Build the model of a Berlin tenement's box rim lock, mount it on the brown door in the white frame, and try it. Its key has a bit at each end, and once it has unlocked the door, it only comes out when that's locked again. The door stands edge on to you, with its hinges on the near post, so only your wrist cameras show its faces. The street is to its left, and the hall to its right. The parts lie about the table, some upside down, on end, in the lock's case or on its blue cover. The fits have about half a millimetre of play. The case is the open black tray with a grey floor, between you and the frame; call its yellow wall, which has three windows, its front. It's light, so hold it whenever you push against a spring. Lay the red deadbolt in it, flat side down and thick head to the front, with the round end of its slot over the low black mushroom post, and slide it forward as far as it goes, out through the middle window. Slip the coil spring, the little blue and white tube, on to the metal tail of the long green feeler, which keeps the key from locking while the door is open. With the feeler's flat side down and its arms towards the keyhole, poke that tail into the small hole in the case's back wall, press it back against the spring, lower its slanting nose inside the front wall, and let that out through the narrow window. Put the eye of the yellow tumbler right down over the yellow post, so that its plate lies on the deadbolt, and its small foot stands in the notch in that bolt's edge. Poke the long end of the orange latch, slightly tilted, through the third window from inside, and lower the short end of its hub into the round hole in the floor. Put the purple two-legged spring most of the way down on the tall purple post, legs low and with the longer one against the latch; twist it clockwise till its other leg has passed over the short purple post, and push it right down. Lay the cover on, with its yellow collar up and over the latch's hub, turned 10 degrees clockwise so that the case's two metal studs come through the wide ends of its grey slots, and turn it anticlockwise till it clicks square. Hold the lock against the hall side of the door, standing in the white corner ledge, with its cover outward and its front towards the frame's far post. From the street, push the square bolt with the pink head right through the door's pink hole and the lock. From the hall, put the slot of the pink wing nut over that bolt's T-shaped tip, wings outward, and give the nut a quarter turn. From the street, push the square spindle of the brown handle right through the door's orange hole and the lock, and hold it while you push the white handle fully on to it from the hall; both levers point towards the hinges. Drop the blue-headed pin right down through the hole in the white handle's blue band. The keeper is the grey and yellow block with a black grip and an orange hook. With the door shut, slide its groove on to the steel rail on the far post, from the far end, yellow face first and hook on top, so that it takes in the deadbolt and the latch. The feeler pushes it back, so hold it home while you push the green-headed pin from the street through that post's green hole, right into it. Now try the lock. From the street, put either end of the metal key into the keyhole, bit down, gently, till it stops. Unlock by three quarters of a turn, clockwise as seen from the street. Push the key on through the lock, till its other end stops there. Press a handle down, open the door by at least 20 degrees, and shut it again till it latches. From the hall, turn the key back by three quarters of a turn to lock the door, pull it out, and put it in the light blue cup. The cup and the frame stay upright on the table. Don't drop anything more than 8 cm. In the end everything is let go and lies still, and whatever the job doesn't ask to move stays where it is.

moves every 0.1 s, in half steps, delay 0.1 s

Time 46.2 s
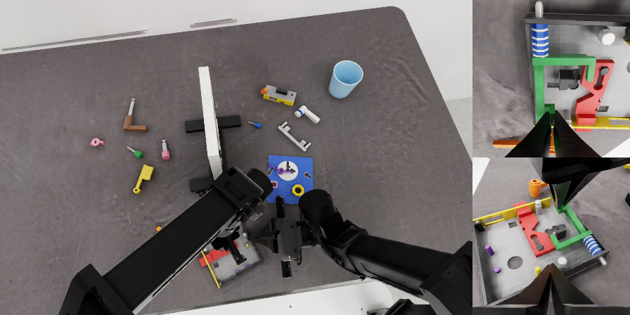C569 R506681265412547496495499600000 L486679267476596487549501413004

R518534498494508483500 L510514506508502484496
R520534497494508483500 L507514504508500482496
R520534497494508485500 L505514503509500479496
R520534497494508485500 L505514503509502479496
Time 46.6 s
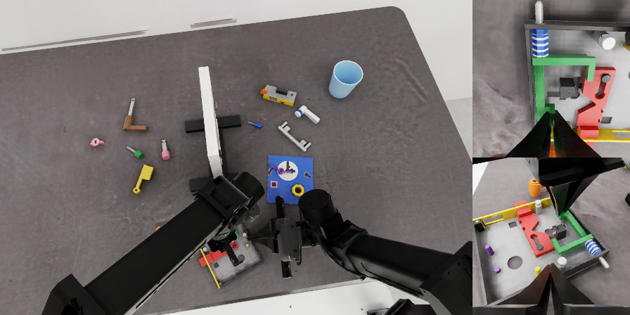C569 R506681265412547496495499600000 L486681267486599493549501413004

R518534498494508483500 L505514503511502479496
R518534498494508483500 L505510503507502486496
R520534497494508483500 L502504501502500493496
R520534497494508483500
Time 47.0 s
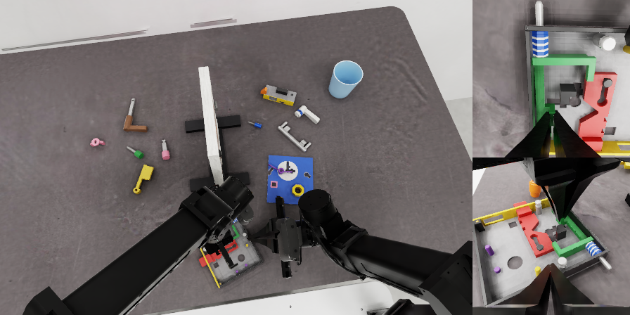C569 R506681265412547496495499600000 L486684268497600499549500413004

R518534498494508483500
R520534497494510483500
R520534497494510483500
R518534498494508483500
R518534498494508483500
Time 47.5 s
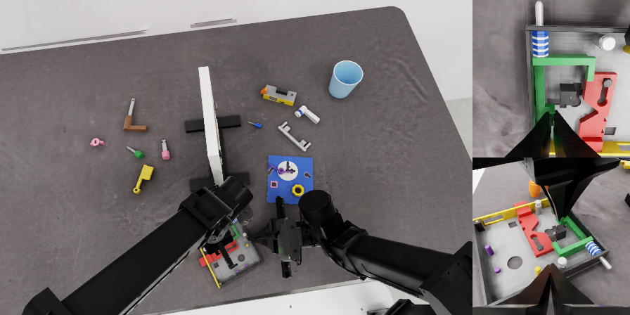C569 R506681265412547497495499600000 L486684268498600499549500413004

R520534497494508483500
R520534497494508485500 L500500502500504500496
R520534497494508483500 L499500502
R518534498494508483500 L496500501
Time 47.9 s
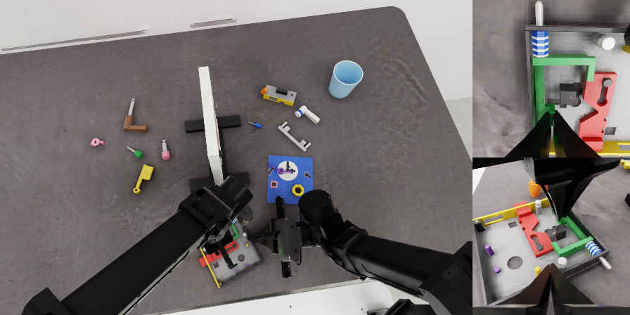C569 R506681265412547497495499600000 L486684268498600499549500413004

R520534497494508483500 L491502498
R520534497494508483500 L489502497
R518534498494508483500 L486500495
R520534497494508483500 L482500492499502504496
